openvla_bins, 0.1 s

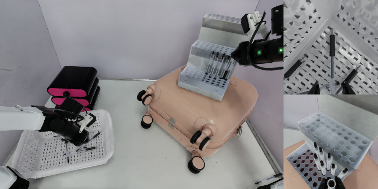R 318 -133 561, -16 -15 98, 98 -10 14, 9. L -252 193 733, 21 49 85, 82 39 -43, 30. Camera 685, 2 -76 -65

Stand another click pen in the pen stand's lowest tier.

128 132 131 128 128 128 0 129 130 132 128 128 128 85
